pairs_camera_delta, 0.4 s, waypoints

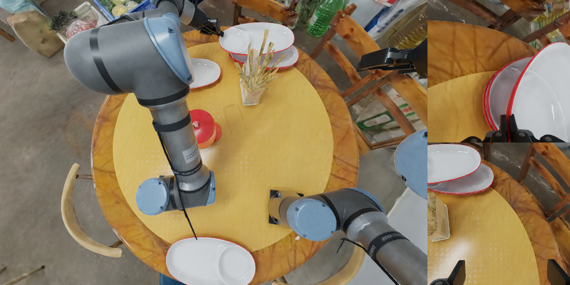R 387 -173 386, 11 -24 96, 99 10 -9, 87. L 34 -519 788, 78 6 62, 60 22 -77, 5. Camera 767, -6 -23 -97

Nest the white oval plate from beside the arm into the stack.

R: position x=+0 y=+0 z=+0 grip=+1 | L: position x=+61 y=-34 z=+17 rotation rx=+1.0 ry=+4.6 rz=+16.4 grip=-5
